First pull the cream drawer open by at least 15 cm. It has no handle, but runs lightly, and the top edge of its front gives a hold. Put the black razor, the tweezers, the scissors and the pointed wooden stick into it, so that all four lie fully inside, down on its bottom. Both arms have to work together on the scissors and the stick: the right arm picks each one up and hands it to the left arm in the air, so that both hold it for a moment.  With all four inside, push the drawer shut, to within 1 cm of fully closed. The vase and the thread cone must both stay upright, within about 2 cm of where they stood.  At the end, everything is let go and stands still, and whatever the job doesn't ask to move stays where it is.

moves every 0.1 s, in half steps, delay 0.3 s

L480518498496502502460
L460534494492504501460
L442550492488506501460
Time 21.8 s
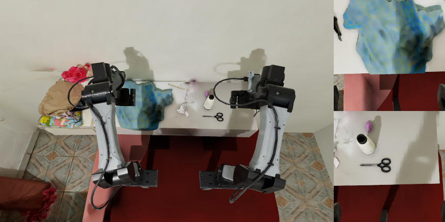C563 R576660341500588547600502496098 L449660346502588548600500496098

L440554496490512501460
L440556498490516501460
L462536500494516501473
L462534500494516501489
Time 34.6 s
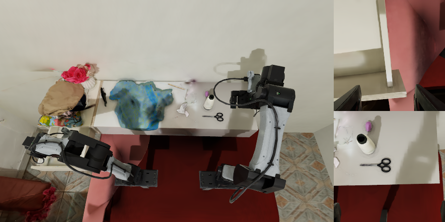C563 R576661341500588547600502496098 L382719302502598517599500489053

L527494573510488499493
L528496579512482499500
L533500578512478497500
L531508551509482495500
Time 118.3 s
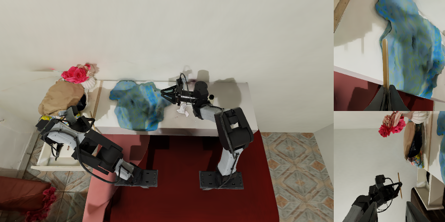C563 R490682366402501518500600498029 L403697335528568568580445522004

L424534454487516531500
L426538459487518529500
L425540463487518527500
L421542466487518527500
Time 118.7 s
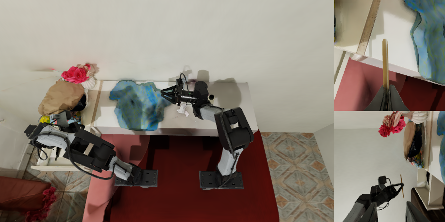C563 R490682366402501518500600498029 L392702329520576562589459521004

L442528474492514521500
L442530476492514519500
L436532478492516521500
L422544476492518523500
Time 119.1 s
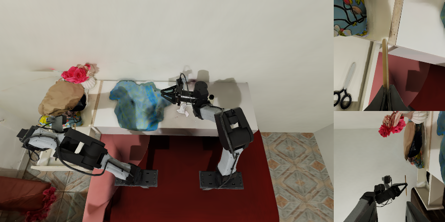C563 R490682366402501518500600498029 L380710323514584553595474515004

L444536478492514517500
L446538479492514517500
L442542480494516520500
L432552477492518521500
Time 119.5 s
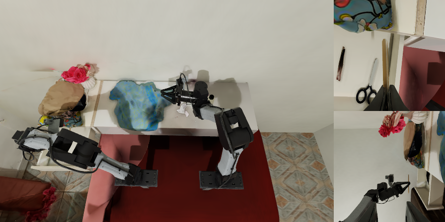C563 R490682366402501518500600498029 L371716321510587548598484509004

L454542477495514514500
L464550482495510510500
L465558487499508508500
L465576487500506504500
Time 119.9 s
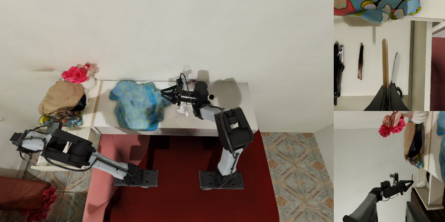C563 R490682366402501518500600498029 L363723320505590543600494502004

L479560486
L487560489
L488562495
L497574494
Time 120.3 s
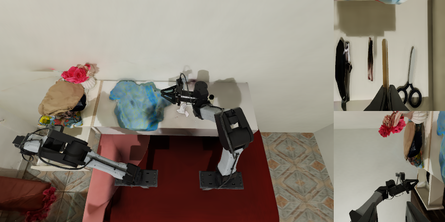C563 R490682366402501518500600498029 L358734319503591541600498497004

L513570489501498492500
L523568488501498490500
L521558488501498490500
L521556488501498490500
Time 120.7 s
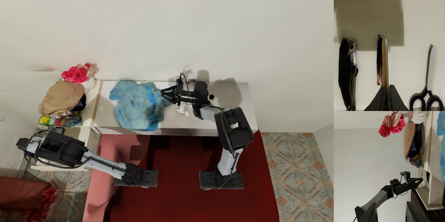C563 R490682366402501518500600498029 L353742319499591542600503496004

L521552488501498488500
L523540488501498488500
L521536488501498490500
L517532490501498492500
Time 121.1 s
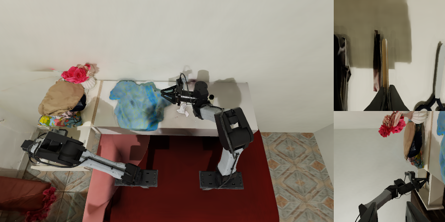C563 R490682366402501518500600498029 L353749319499591542600503496004

L519536490501498490500
L523540488501498490500
L521538488501498490500
L523534488501498490500
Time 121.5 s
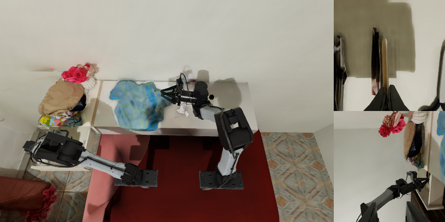C563 R490682366402501518500600498029 L353752319499591541600503496004

L521530488501498490500
L521524488501498490500
L521522488501498490500
L521520490501498492500
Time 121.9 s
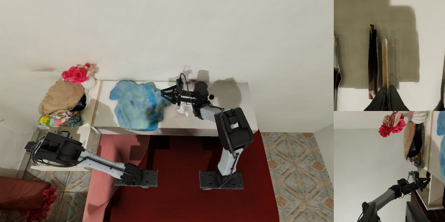C563 R490682366402501518500600498029 L353755319499591541600503496004

L521520490501498492500
L521520488501498490500
L517514490503498492500
L511508493503498494500
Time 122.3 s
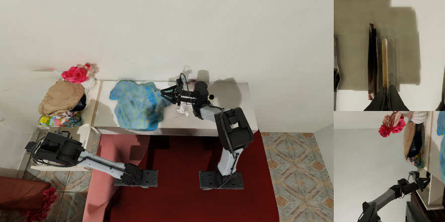C563 R490682366402501518500600498029 L353756319499591541600503496004

L508502499
L504500504
L504500504
L504500502
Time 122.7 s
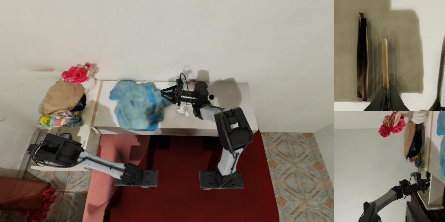C563 R490682366402501518500600498029 L355758317501591541600500498004

hold
hold
hold
hold
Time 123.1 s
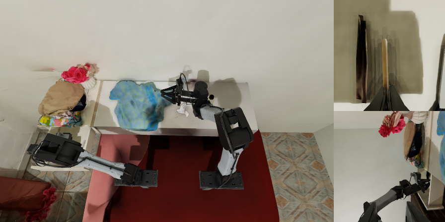C563 R490682366402501518500600498029 L355758318502591542600499497004

L500500500500500500515
L500500500500500500515
L500500500500500500509
hold
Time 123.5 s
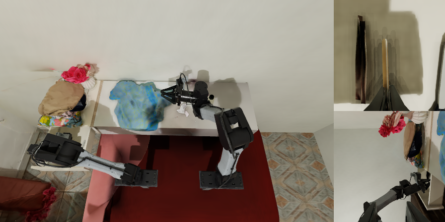C563 R490682366402501518500600498029 L356758318502591542600499497007

hold
hold
L500480500
L500458500
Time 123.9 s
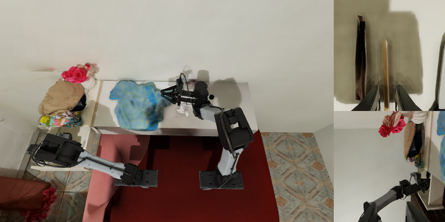C563 R490682366402501518500600498029 L356758318502591542600499497018

L498420500
L486382501501500508500
L472338501504500517500
L457360506506500525500
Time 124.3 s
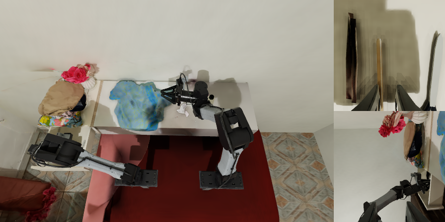C563 R490682366402501518500600498029 L359758317507591541600494497018

L451352503505500527500
L475362471508496521494
L486360440512492521494
L489384423516490524491
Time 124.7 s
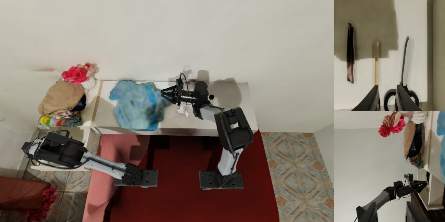C563 R490682366402501518500600498029 L361743316510591540600491498018

L508420420514490517493
L521454426515494511495
L517466451511498509500
L513460451511498513500
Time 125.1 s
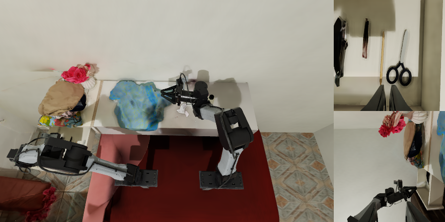C563 R490682366402501518500600498029 L361728305502589545600496504005

L513456451511496515500
L513454445511496515500
L509456449509496513500
L503462470507500513500
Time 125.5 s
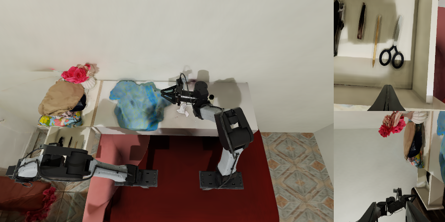C563 R490682366402501518500600498029 L365727295501587550599494509000

L502464478505500513500
L502464480505500513500
L502464478503500512500
L500464480503500514500
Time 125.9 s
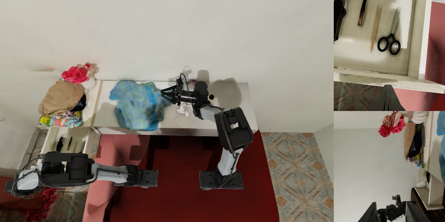C563 R490682366402501518500600498029 L368726286498584554599494513000

L500466484503500512500
L500466484503500512500
L500466484501500512500
L500468484501500512500
